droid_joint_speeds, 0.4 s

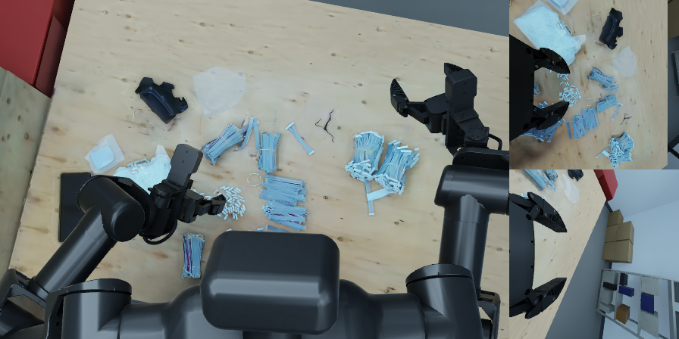R joints 10 -15 -16 -118 0 46 33, 482 -335 224, 79 22 -57, 27 -96 1, 105. L joints 5 41 -27 -122 64 64 26, 262 124 92, 25 -32 -91, -47 -86 18, 71. Camera 87 19 1496, 16 -1 -99, -4 -100 0

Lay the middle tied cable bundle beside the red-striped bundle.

[0.00, 0.00, 0.00, 0.00, 0.00, 0.00, 0.00, 0.00, -1.26, -0.26, -0.92, 0.62, -0.67, 0.32, -0.76, 0.31]
